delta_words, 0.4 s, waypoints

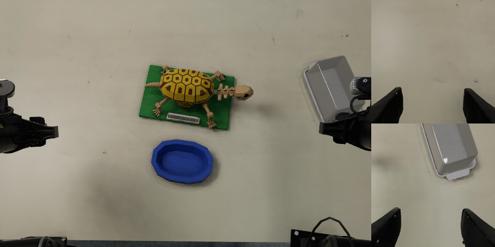R 306 665 224, 3 91 42, 100 0 -7, 60. L -313 671 222, -1 92 40, 100 -1 4, 58. Camera 865, -1 94 33, 100 1 0

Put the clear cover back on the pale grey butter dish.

R left 2 down 5 near 2 tipnear 1 close 1 L right 0 open 1
